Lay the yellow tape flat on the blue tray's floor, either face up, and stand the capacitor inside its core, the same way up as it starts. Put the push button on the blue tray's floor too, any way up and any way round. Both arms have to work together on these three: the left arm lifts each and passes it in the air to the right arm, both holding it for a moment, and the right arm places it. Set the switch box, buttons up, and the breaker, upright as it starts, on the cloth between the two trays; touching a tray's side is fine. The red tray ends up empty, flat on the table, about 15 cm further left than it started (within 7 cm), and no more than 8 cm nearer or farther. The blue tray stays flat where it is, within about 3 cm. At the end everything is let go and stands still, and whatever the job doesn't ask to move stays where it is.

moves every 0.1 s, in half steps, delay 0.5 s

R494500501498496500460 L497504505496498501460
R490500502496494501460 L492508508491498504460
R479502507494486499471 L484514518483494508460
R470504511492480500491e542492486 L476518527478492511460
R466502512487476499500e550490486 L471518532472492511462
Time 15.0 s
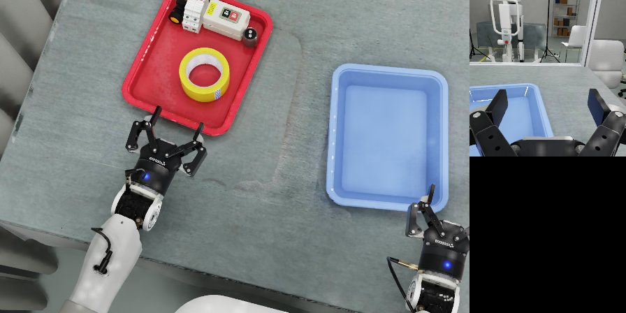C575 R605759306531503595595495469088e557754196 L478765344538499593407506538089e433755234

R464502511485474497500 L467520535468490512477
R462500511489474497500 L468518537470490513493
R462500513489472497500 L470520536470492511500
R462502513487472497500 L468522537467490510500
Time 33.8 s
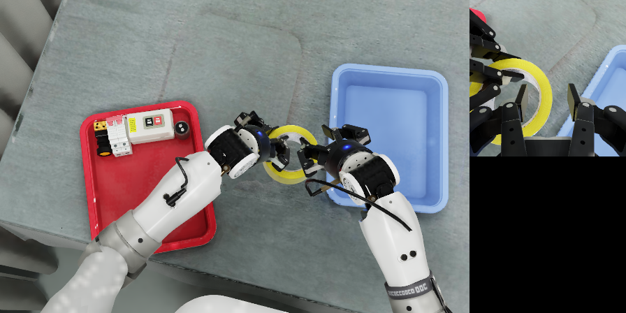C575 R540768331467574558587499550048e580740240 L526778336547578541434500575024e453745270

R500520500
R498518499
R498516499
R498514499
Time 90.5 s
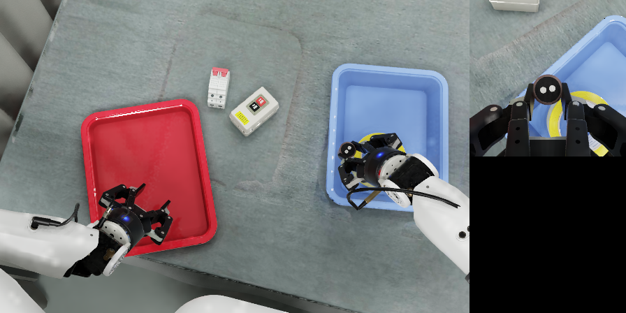C575 R559777325470583547575491565033e606711246 L463780305531573561415492553056e393707274

R534508506499518502490 L432538449485458497500
R528508504499514502490 L450526463491468498500
R521506503499512502490 L463518474495476497500
R517502504499510502490 L468516479495480497500
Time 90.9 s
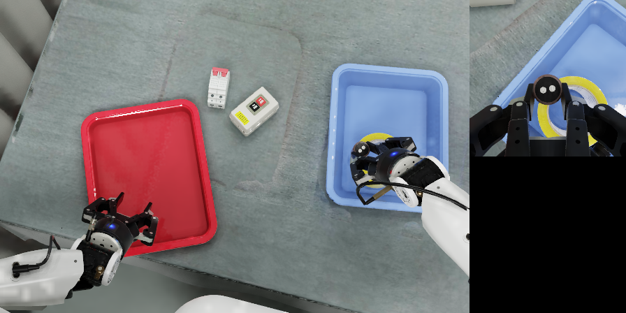C575 R567779326474584548583494555033e606713244 L452783301515575565404495528056e387721249

R515502503499508502490 L473512484496482499500
R513504503500508502490 L478510485496486499500e520516454
R511504502500506502490 L484510485496488499500e520514456
R509502502500504502490 L487510487498490499500
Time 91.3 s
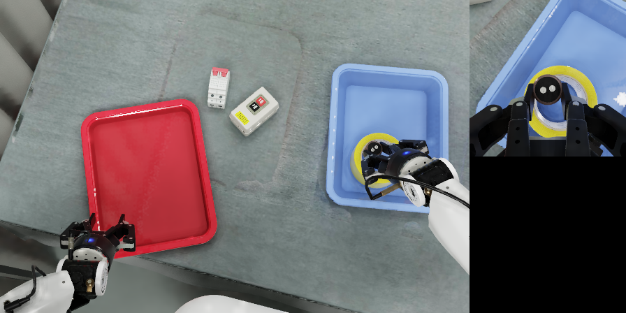C575 R573781327478584550589496545033e607713243 L439788294499578562400498501056e388727228

R507500502500504500490 L489506490498492499500
R506500501498504500490 L487506491498492499500
R506500501499504502490 L487506491498492499500e524514463
R507500502 L487508491498492499500e530518456
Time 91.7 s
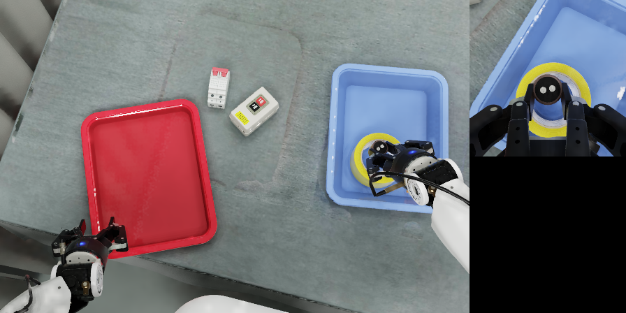C575 R576782328480584550592498540033e607714243 L434790292493579560400499490056e391729220

R505500503 L493508487498494499500
L496504493
L499502496
hold
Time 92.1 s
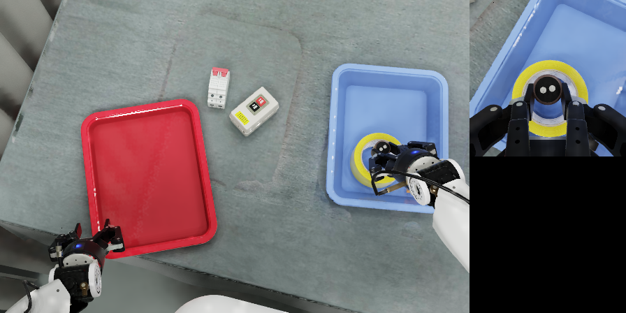C575 R577782328481584550593499538033e607714243 L431791291490580560401499485056e393731216

hold
hold
hold
hold
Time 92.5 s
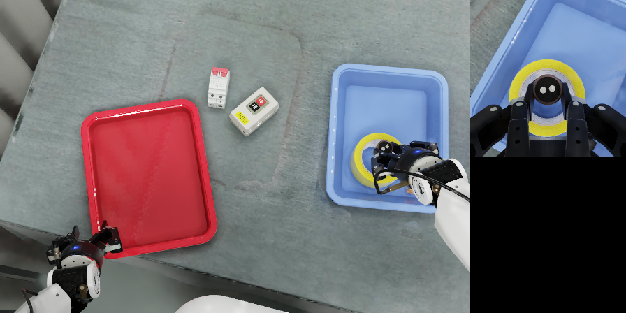C575 R578782328481584550593499537033e607714243 L430792290489580559402500482056e396732211

R500510500500502500490 L500508498
R500520500 L500512498
R498536499 L500520498
R498548499 L502528500e540524470
R497554497 L502534500e547528466
R497552497 L501538494
R497540497 L500528498
R497528497 L500520500
R498516499 L503510503e522512490
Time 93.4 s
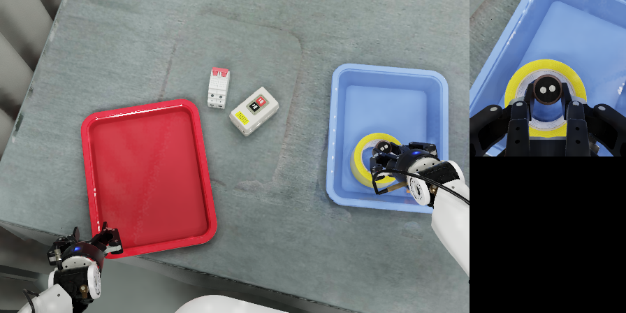C575 R578787329481584551593499536033e605716243 L430795290489580559401499483056e398734210

R497512497 L503506503e524512488
R498506499500500500514 L500504500500498498460
R500504498500500500511 L500502498498500500460
R500502498500500498508 L500500498500500500460
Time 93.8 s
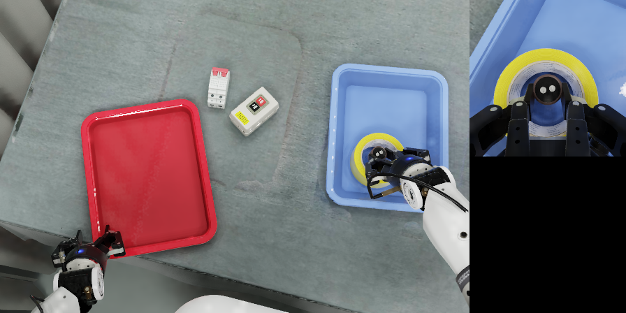C575 R578795329481584551593499536033e601720245 L430801289489580558402499482056e404737206

L500500500500500500476
L500500500500500500479
L500500502500500500479
L500500502500500500479
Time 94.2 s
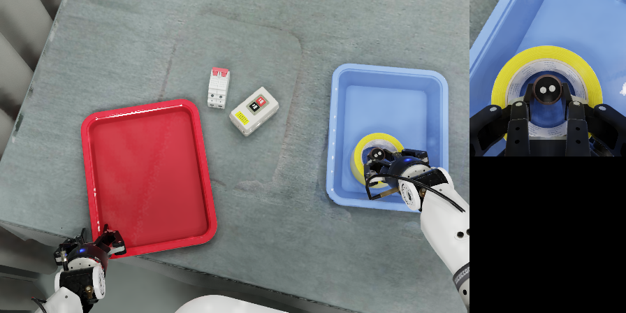C575 R578797329481584551593500536038e600721245 L430802290489580558402500482034e407739204

R500498498 L498494507500498500490
R500494500 L497486511500496500490
R502486500 L488478534
R502478501 L481472556
R502474501 L476474572504502501490e498514544
R502474501 L475482576502506501490e497514548
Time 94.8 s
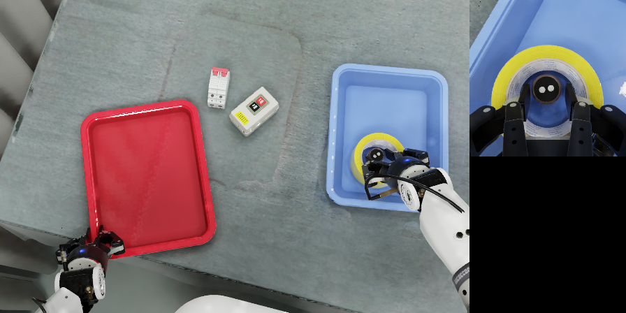C575 R578797329482584551593499536043e600721245 L430802290489581558402500482023e407739205

R504476501 L478486571502506501490
R506476499 L478488571504508501490
R506474499 L475490574502508500490
R508472498 L473488576502508501490
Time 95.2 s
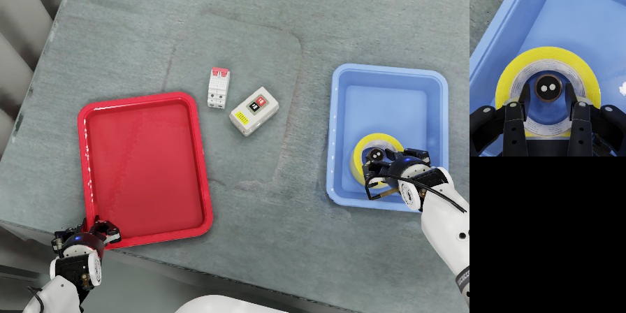C575 R577794328482584550593499536043e602719244 L428799296489581557402500481022e406740210

R506482501 L484488551504506501490
R508484498e507502488 L483492549502506501490
R507480494e511500485 L480494562500508500490
R508478490 L475490576502508501490
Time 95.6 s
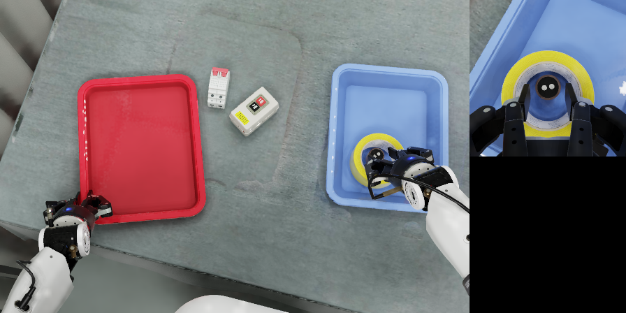C575 R578790327482584550593499536043e604717243 L424798309492581557401500487022e404741219

R507486494 L485490549504506501490
R509490494 L485492549502506501490
R510486489 L482496562500508500490
R514484488 L476490578502508500490
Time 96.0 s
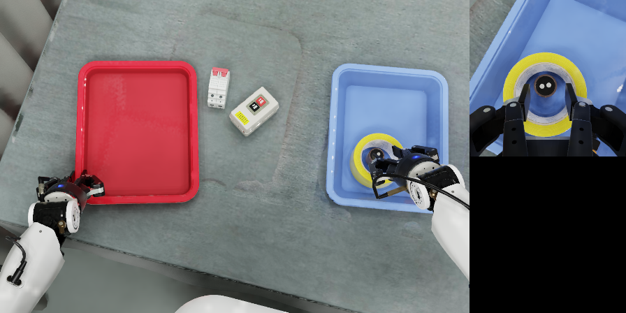C575 R579786327482584551593499536043e606716241 L420797320495581558400500492021e403741228

R509490494 L486490551
R510492491 L486490551504506501490
R511488487 L482496562502510501490
R515488486 L476492572502508501490
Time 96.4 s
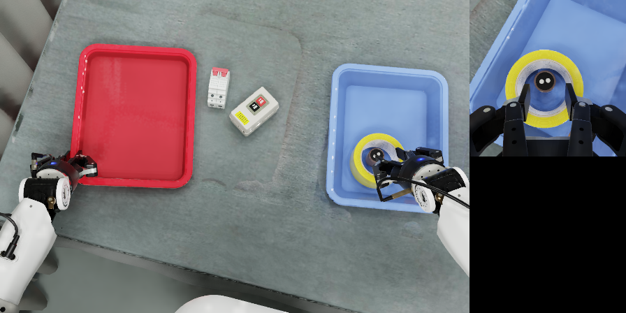C575 R580783325482584551593499536043e608715239 L417797331499581558400500498021e402740237

R517486484 L477490576502508500490
R518484481 L480490577502508500490
R515488486 L484488561
R513488487 L484490561504506501490
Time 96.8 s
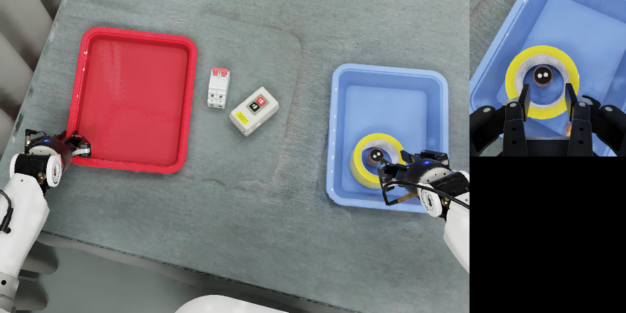C575 R582781323482584551593499536043e610713237 L414797342502581558400500504021e403739248

R516484482 L485498567502510500490
R518484481 L486500561502506500490
R515486484 L489502550502504501490
R512490489 L495508530
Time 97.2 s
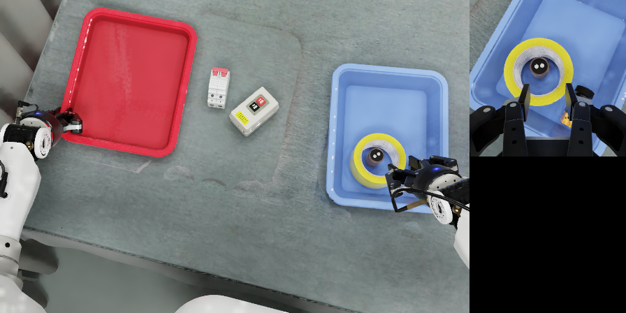C575 R585778320482584551593499536043e613711233 L409797355506581558400500510021e406735262

R510492491 L498510517
R506494492 L500510508
R505494495 L501506504
R502496500 L500502502500500500526
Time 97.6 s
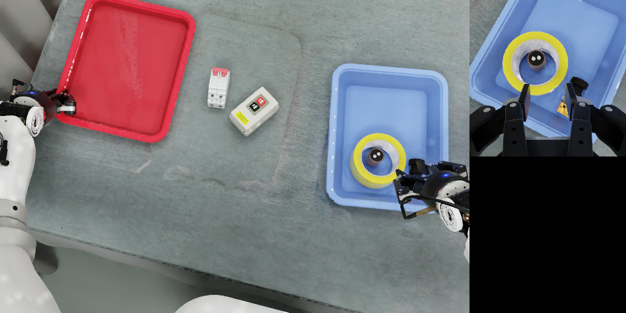C575 R588776316482584551593499536043e616709230 L406799365509581558401500516021e411730275

L500500502500500500526
L501498504500500500521
L501496504502500500505
L501496504
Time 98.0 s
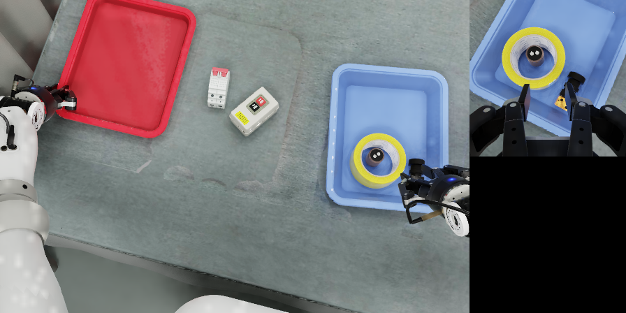C575 R589775314482584551593499536043e617708228 L406801368510581558401500516022e417726282

hold
hold
L498484500
L498472500
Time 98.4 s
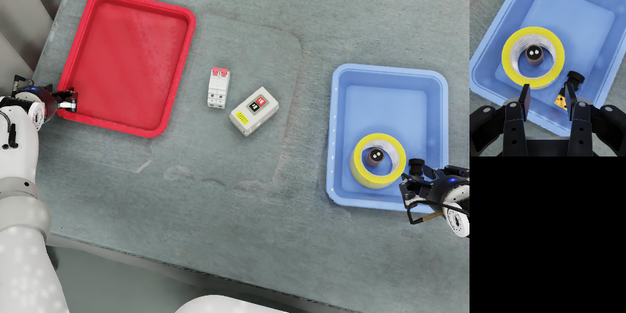C575 R590774314482584551593499536043e617707227 L406802368509581558401500516046e417726283

L494454491
L494440485
L490452486
L492462483
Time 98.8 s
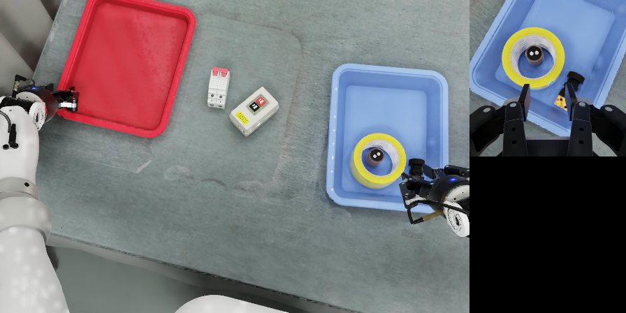C575 R590774314482584551593499536043e617707227 L406801368510581558401500516047e416726282

L494464485
L492468485
L495474489
L496478491
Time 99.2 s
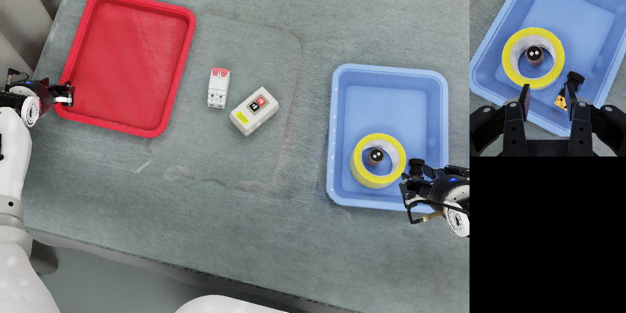C575 R590774314482584551593499536043e617707227 L406791367510580559401500516047e409729274

L496482493
L496486493
L497488495
L497488495
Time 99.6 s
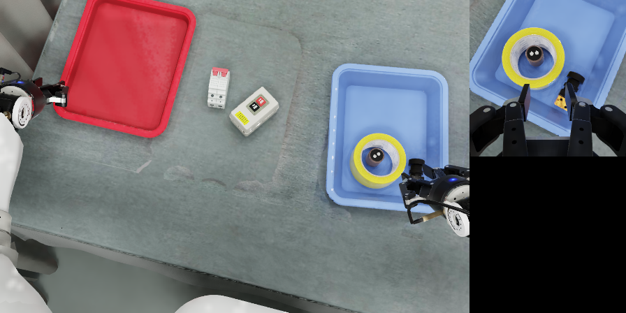C575 R590774314482584551593499536043e617707227 L406784364510580559401500516047e404729269

L497486495
L497488495
L497492497
hold
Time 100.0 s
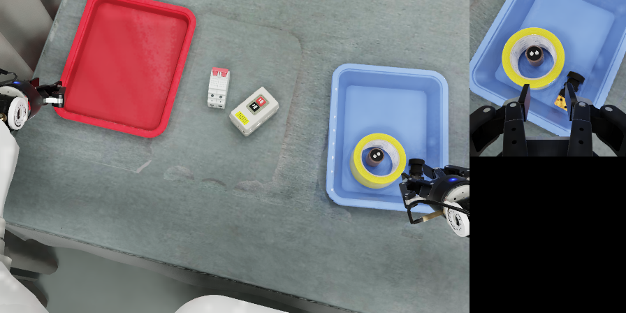C575 R590774314482584551593499536043e617707227 L405781363510580559401500516047e402729267

hold
hold
hold
hold
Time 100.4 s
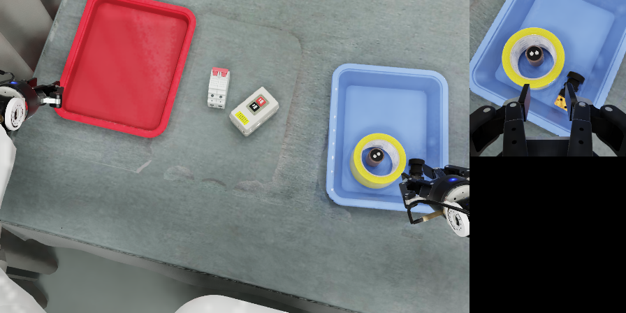C575 R590774314482584551593499536043e617707227 L405779362510580559401500516047e401728266

hold
hold
hold
hold
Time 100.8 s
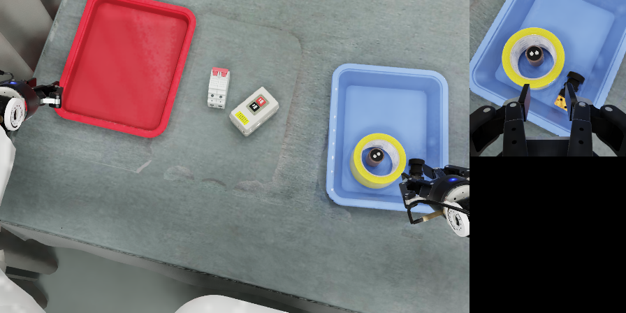C575 R590774314482584551593499536043e617707227 L405779362510580559401500516047e400728266

hold
hold
hold
hold
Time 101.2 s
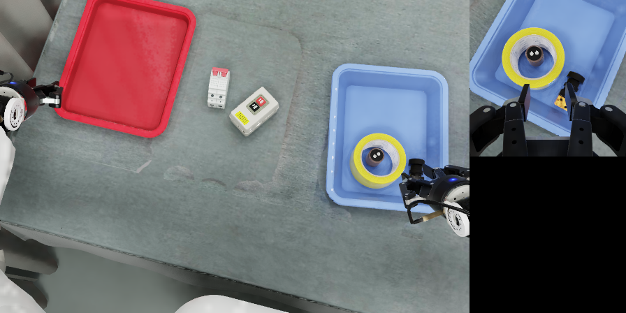C575 R590774314482584551593499536043e617707227 L405778362510580559401500516047e400728266

done
